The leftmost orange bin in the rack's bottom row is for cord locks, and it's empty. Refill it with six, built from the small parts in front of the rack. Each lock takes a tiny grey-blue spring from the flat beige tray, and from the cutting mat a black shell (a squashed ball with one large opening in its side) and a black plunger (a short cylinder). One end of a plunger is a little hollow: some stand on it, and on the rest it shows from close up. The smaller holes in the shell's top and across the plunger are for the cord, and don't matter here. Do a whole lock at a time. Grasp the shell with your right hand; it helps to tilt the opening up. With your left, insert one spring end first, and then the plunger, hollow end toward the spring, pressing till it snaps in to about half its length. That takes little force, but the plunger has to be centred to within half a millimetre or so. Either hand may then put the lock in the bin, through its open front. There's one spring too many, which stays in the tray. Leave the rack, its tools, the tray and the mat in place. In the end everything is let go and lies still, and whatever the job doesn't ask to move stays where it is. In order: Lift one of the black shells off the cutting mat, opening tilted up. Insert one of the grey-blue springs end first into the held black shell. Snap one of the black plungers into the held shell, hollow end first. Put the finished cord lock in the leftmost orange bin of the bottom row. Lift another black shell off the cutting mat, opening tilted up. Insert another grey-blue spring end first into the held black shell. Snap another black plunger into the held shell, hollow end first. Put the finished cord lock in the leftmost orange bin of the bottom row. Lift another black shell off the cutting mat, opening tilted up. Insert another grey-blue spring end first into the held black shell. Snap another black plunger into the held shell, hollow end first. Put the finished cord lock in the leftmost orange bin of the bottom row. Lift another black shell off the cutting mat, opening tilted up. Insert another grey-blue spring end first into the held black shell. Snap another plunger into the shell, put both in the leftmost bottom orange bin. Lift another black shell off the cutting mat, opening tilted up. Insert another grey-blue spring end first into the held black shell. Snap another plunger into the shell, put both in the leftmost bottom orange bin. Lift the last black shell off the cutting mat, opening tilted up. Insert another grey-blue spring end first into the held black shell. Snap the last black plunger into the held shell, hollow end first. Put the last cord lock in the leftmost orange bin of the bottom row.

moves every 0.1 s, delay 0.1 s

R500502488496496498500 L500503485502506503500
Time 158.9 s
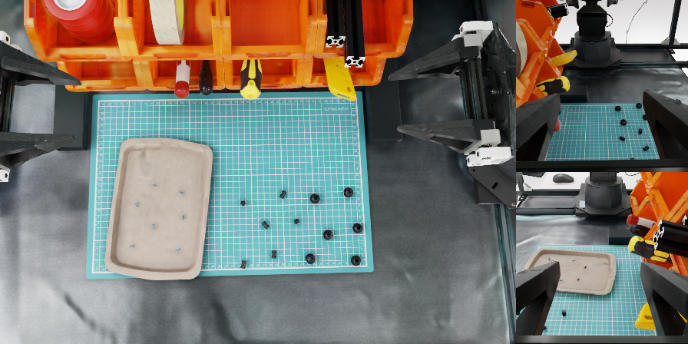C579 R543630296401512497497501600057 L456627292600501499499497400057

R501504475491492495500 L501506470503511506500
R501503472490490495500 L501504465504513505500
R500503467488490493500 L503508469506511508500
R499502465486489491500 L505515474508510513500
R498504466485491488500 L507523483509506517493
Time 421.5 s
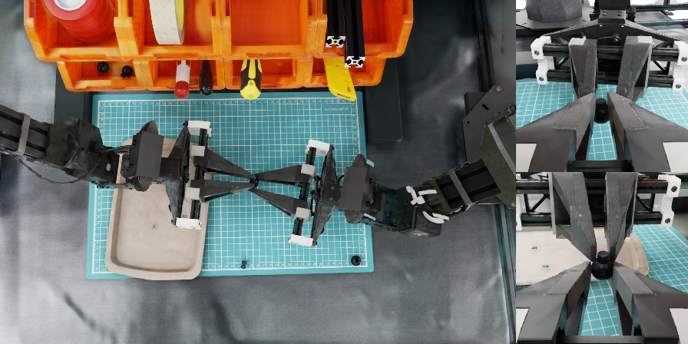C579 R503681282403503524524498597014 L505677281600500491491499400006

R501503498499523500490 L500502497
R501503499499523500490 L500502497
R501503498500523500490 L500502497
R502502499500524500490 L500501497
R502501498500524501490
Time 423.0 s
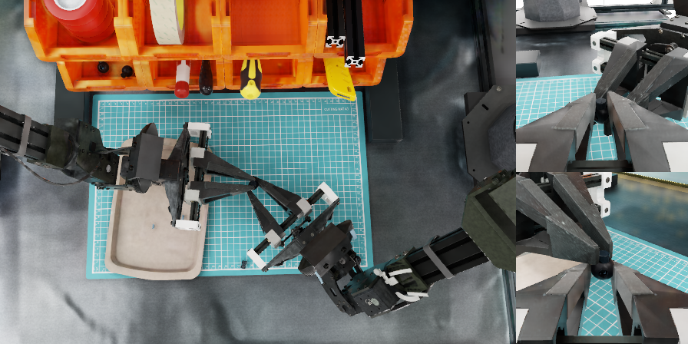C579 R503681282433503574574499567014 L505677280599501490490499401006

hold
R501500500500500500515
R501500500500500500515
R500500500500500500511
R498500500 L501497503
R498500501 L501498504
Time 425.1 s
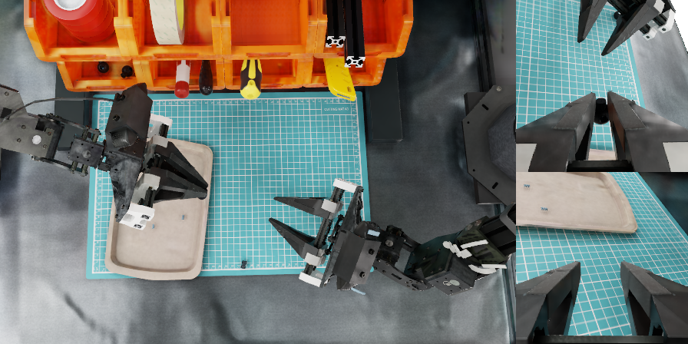C579 R511682272412525540533470590028 L488670277588540476492462408006

R510503495504483487500 L482480507504489515495
R511503494504483487500 L484477505505487513495
R511503494504483487500 L484477504504485513495
R511504494505482488500 L485477506506483511495
R511504494506482488500 L486477506509484508495
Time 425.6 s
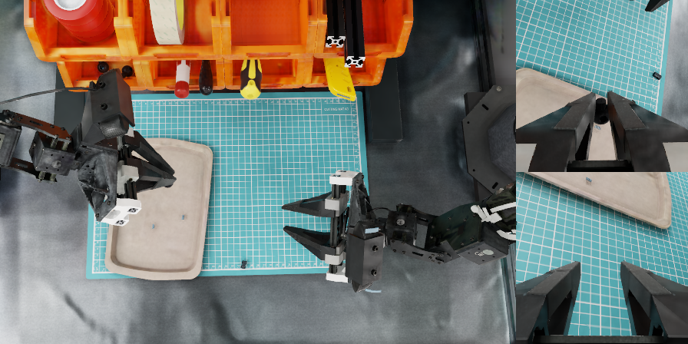C579 R516683269411543516496459591028 L476665281575567495525466409006

R511504494506482489500 L487477509511483505495
R512504494506483489500 L488477512511482503494
R512505494507483489500 L490478517512482500495
R511504495508483490500 L491480520512482498495
R508503497505489493500 L497483514508488497494
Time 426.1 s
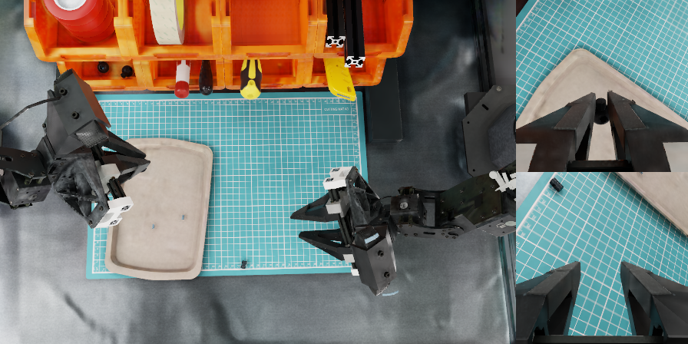C579 R520685266416555498467452581028 L469660286565572522549482415006

R507503497504490494500 L498485512507489497495
R507503496504490494500 L499485512507489496495
R507504497504490495500 L498486512508489496494
R505503498502494496500 L500489507506493497494
R504503499503495497500 L502490506505495497495
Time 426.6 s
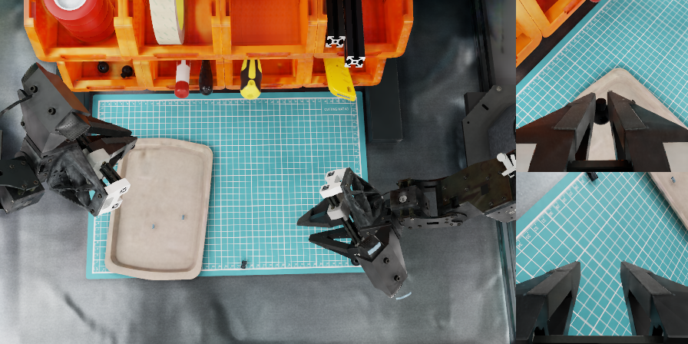C579 R523686264423563487447449567028 L464657293560567544566490425006

R504503499503495497500 L502490506505495497495
R504502498502495497500 L501491506505494497494
R503501499502495496500 L501491506505494497494
R503501498502495496500 L501492505506494497495
R503502499502496497500 L502492505505495497494
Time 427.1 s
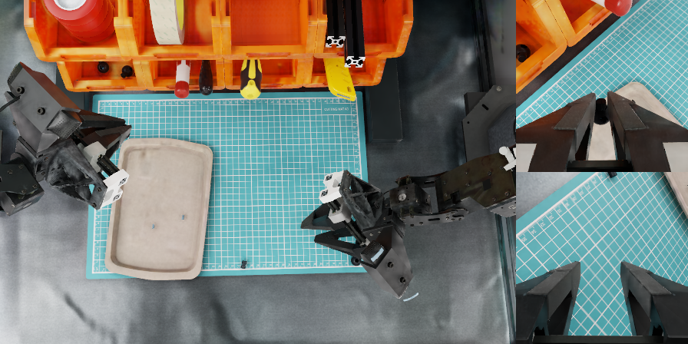C579 R525687263428567483438448559028 L463655297557562553572493431006

L503493502504497498494
L504493500502499498494
L505494499
L505494498
R498499499 L505494498
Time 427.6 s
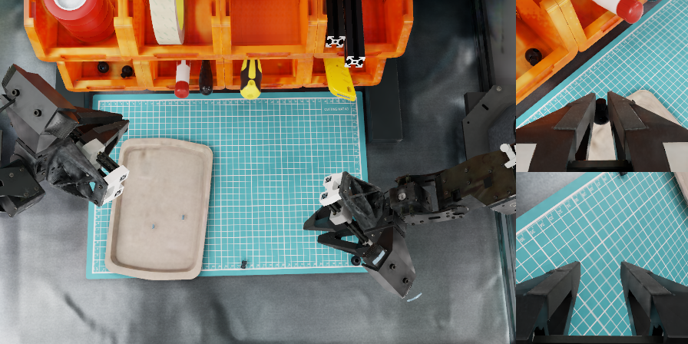C579 R526687263430569482435448555028 L462655298556560557574495433006

R498499499 L505494498
R498498499 L504495498
R498499499 L502497499
hold
hold
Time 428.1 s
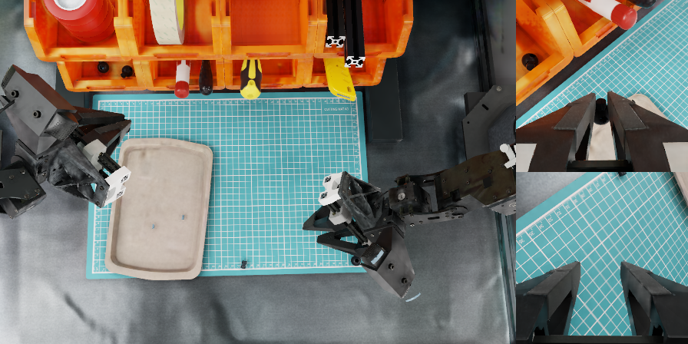C579 R525687263430569482435448556028 L463653297557559558574494433006

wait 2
R504501498504493497500 L496497508505494498494
R507502496508487495500 L492495515511488496494
R509502495510483494500 L491493520514485495494
R509502494510482494500 L491493522515485495495
R509502495510482494500 L494496526515484495494
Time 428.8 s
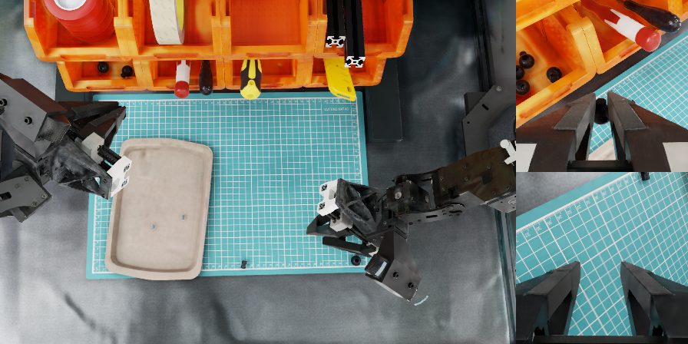C579 R527688262436574479426447542028 L462651301552550569581496442006

R509501495510482495500 L497497528515483496495
R508501495509482495500 L499498532514481497494
R509501495510481494500 L501498535513480497494
R509501495510480494500 L501509529510485498495
R509501496510479495500 L500520522506491499494
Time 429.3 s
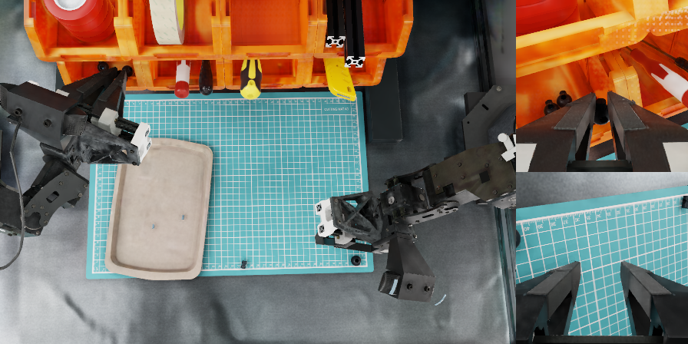C579 R531689259449582474414450511028 L461650313534530589593500464006

R508502496508480495500 L499516512503496500494
R509502496508481495500 L497508507
R509503495508481494500 L496503505
R510504495509480494500 L495502504
R510506496510480493500 L495502504
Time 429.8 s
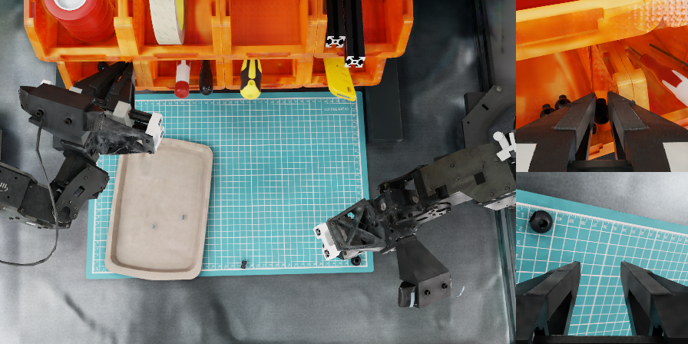C579 R535689257464589472413457477028 L463654317528525593596500471006

R510506496510480493500 L495502504
R511507495510479493500 L496502503
R512507494511479493500 L497501503
R512506493511479494500 L498500502
R512505493511478494500
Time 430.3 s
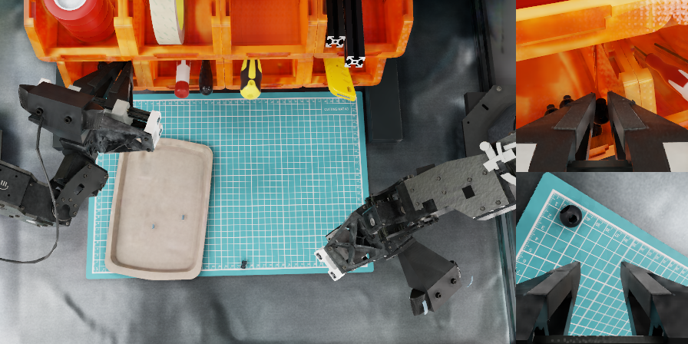C579 R537690256478595477421469447028 L462655318527525593596501472006

R511506494511478493500
R511506495511479493500
R511506495511479493500
R511505495511479494500
R511505495511479494500
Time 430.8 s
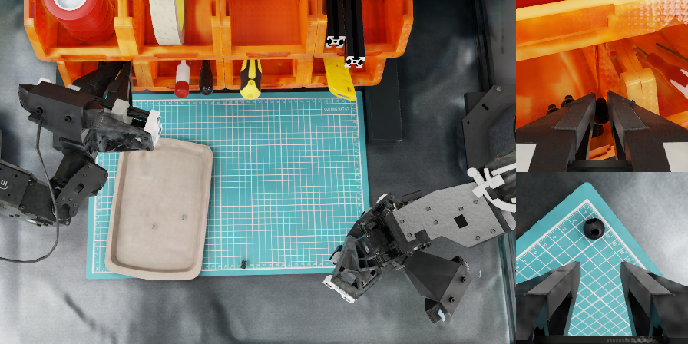C579 R541691254492599489442487419028 L461655318527525593596501472006

R511505496512479493500
R509504497508486495500
R506503498504493497500
R505504499502497498500
R505504499502498498500
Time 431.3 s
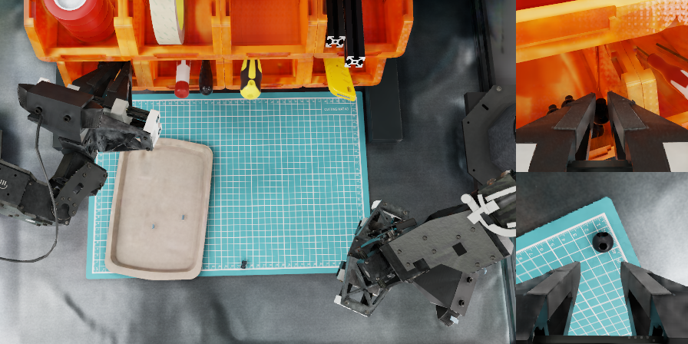C579 R543691253498600499459499409028 L461655318527525593596501472006

R504503499501498498500
R505503499501498498500
R503502499
R502502499
hold
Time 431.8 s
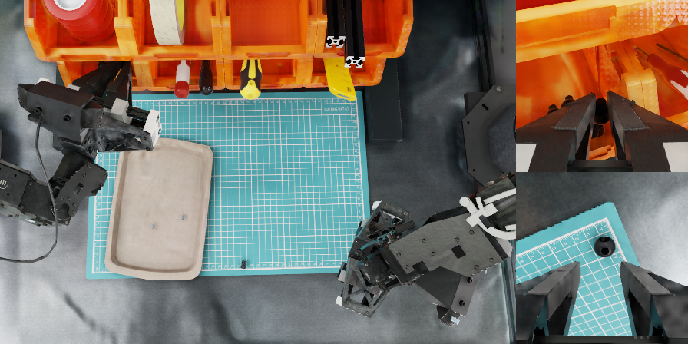C579 R544692253500600500460500408028 L461655318527525593596501472006

hold
L500500500500500500514
L500500500500500500506
hold
hold
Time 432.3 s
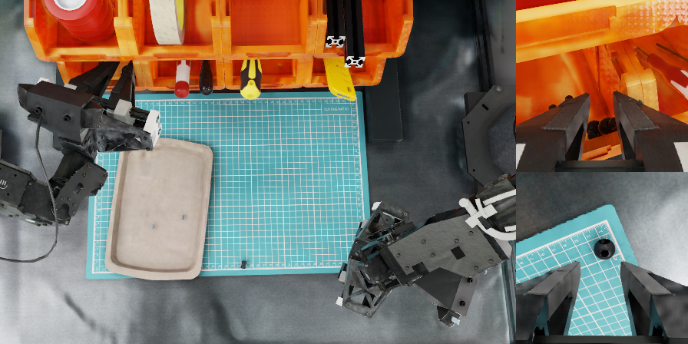C579 R544692253500600500460500408028 L461655318527525593596501472013

hold
hold
hold
hold
hold
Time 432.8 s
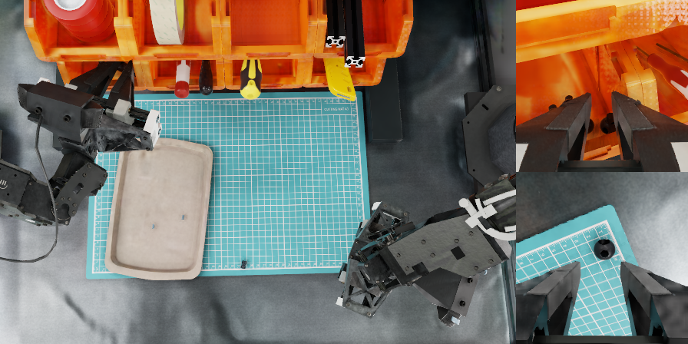C579 R544692253500600500460501408028 L461655318527525593596501472012

L498493487498505499500
L496485475497511498500
L496490463497516504500
L497500460499517511500
L498508469500514517500
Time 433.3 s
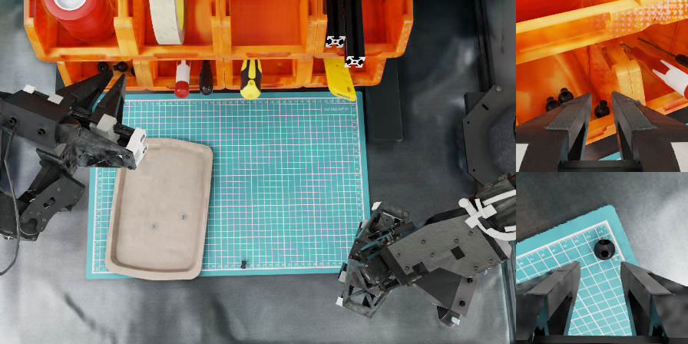C579 R544692253500600500460501408028 L460651312536527589593499463012

L499511478500511520500
L500512485500508521500
L503511486499507521500
L505510486498507520500
L505511486498508520500
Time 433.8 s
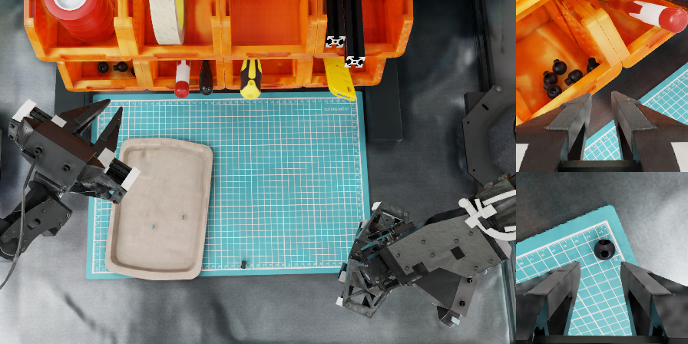C579 R544692253500600501460501408028 L459655303540539583582527449012

L505512486498508520500
L505512486498509520500
L506512487498509520500
L506512487498509520500
L505512488497509519500
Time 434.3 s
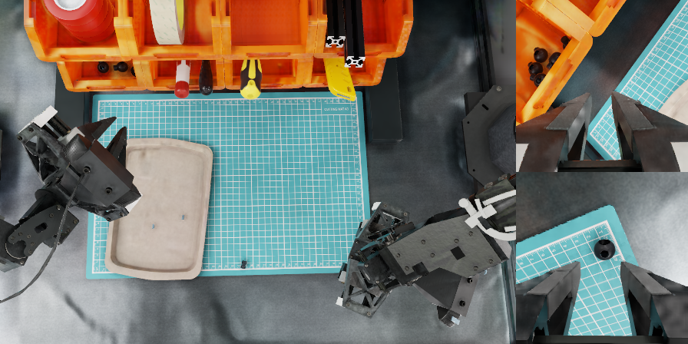C579 R544692253500600501460501408028 L459660298535554577559552438012

L505512488497510519500
L505512489497510517500
L506510489497508514500
L506509491497507511500
L505508491497507510500
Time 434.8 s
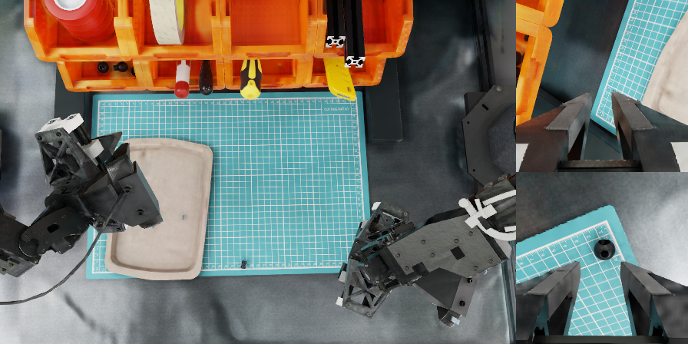C579 R544692253500600501460501408028 L460664294529565571533563429012

L505507492497507510500
L506507492497507510500
L505506493497505507500
L505503495498502503500
L505501496
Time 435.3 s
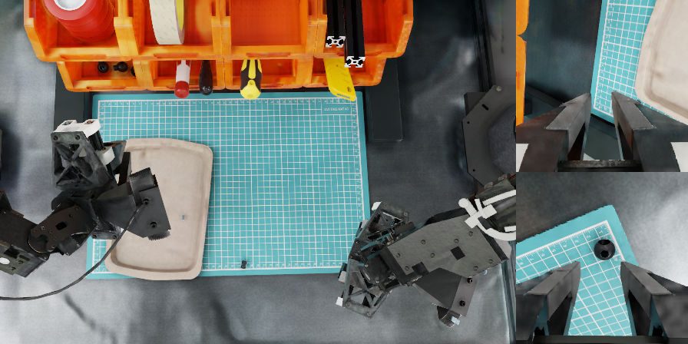C579 R544692253500600501460501408028 L460667291525571566516564425012

L505501497
L505501498
L504501498
L503500498
L502500499
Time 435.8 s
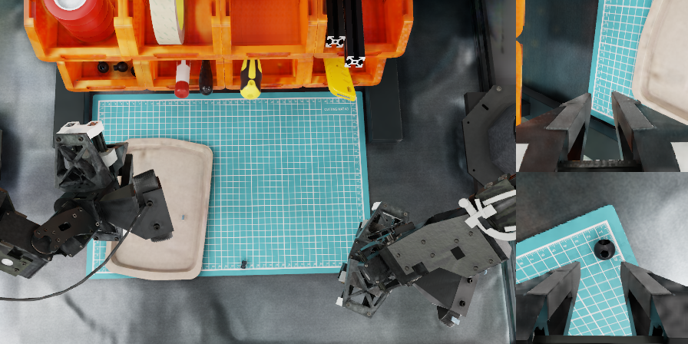C579 R544692253500600501460501408028 L461667291525571565516564424012

hold
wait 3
L501504496499505506500
L501508493497510513500
L502510491496513516500
L501511490495513515500
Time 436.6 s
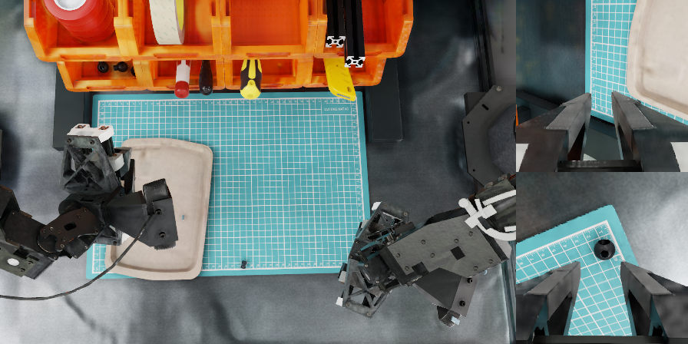C579 R544692253500600501460501408028 L462668289524574563506563423012

L501511490495514515500
L501511489495515515500
L502510489495515514500
L502511489495515514500
L502511489494515513500
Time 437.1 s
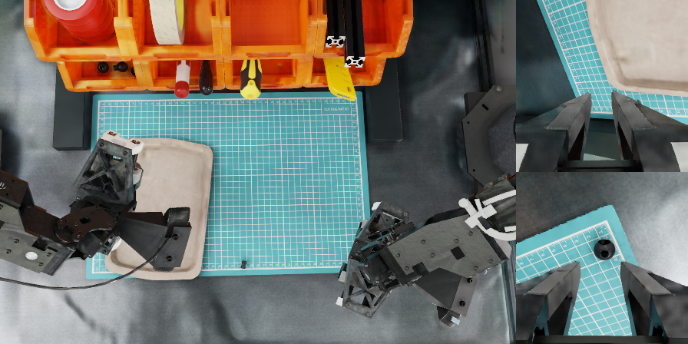C579 R544692253500600500460501408028 L462673285517584551468554422012

L501511489493515512500
L501511489493516512500
L501511489493516512500
L502511488493517511500
L502510488493517510500
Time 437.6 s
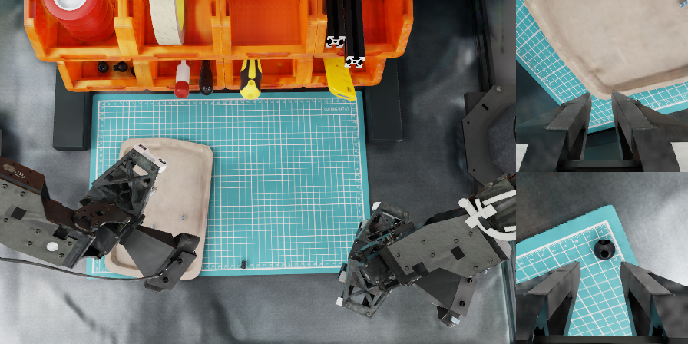C579 R544692253500600500460501408028 L463678281511591541442539429012

L502511488492517510500
L502511488492517509500
L502510488492517508500
L501510487492518508500
L501511487491518507500
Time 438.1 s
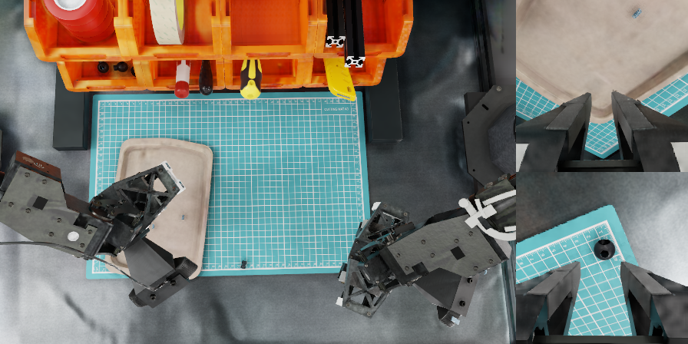C579 R544692253500600500460501408028 L464683276506596527416519449012

L502511487491518507500
L502510487491518506500
L502510487491518505500
L502510487491517504500
L502508489492515503500
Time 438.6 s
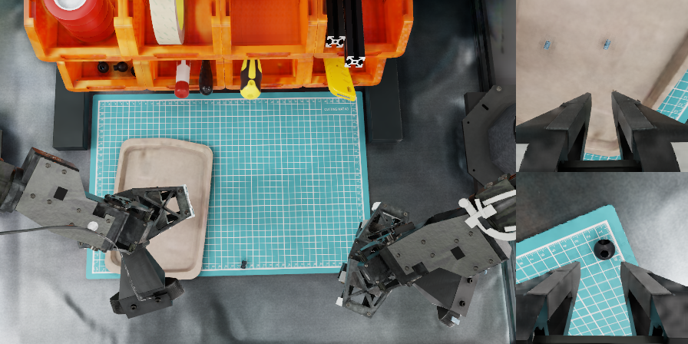C579 R544692253500600500460501408028 L465688271501599514403505475012

L501507491493512503500
L500503493495507501500
L501503493495506501504
L501504493495508501500
L501505492495509501500
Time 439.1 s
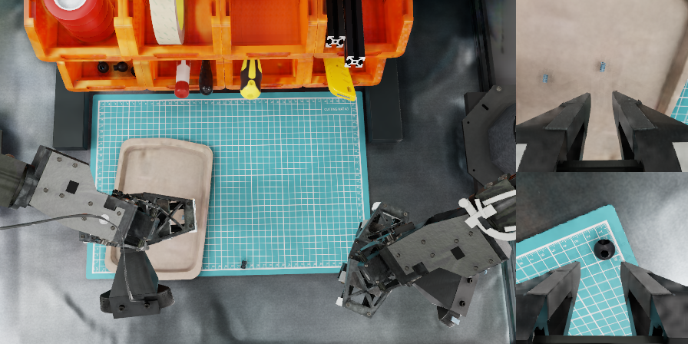C579 R544692253500600500460501408028 L465690268500600506400500491013

L500505492495509501500
L500503494496505500500
L500500497
hold
L499500498
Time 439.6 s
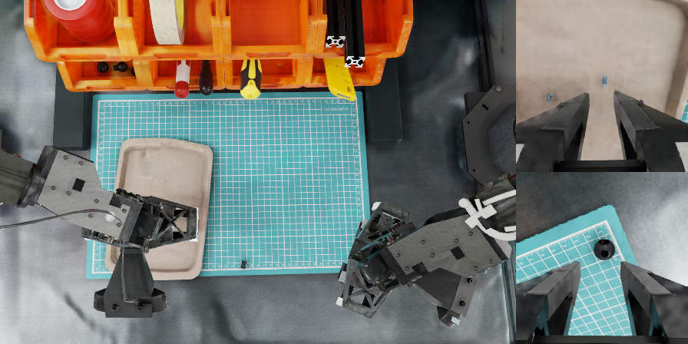C579 R544692253500600500460501408028 L466692266499600502400499501015

L499500498
L499500498
L499500498
hold
hold
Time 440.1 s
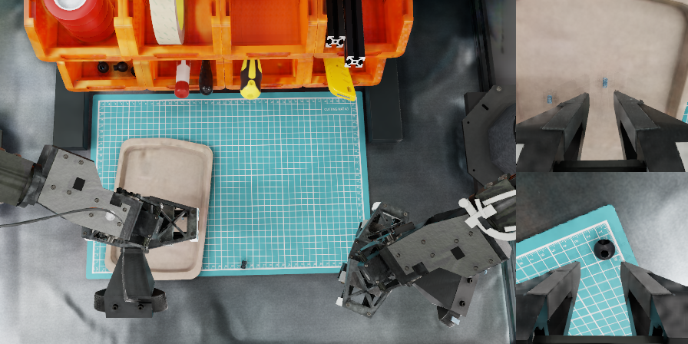C579 R544692253500600500460501408028 L466692266499600501400499501015

hold
R500504500500499500500 L498504499500501501500
R501509499 L497507499500502501500
R501510499500498500500 L497509498
R502511500 L496509498500502501500
R504509500 L496507498
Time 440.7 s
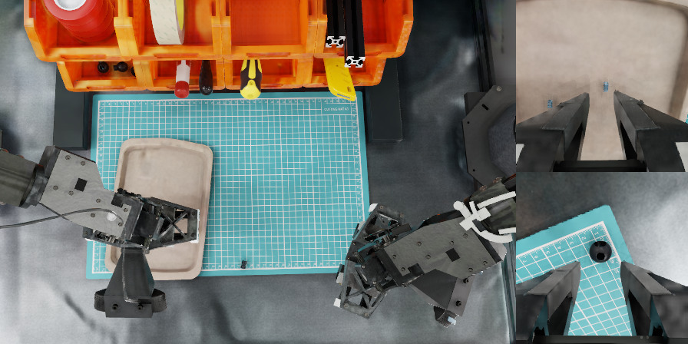C579 R543694252499600500461500408028 L466694266499600500400499502015

R505509501 L496508498
R505510502501498499500 L496508498
R504511502 L497509498501502501500
R504508502 L496507498
R505505502 L496505499
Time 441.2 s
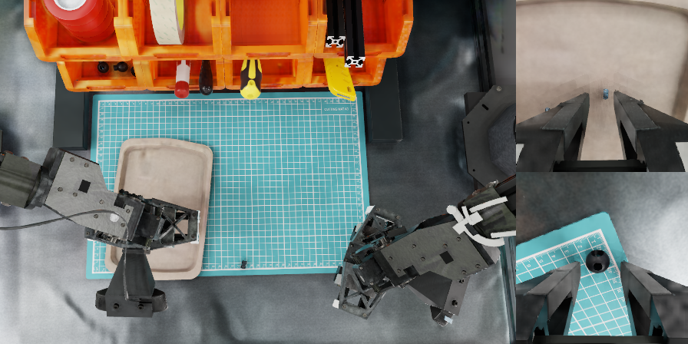C579 R543698252499600500463500407028 L466696265499600500400499503015

R505503502 L496504499
R504503502 L497503498
R504503502 L497503498
R504503502 L497502499
R503501502 L497502500
R502501501 L498501500
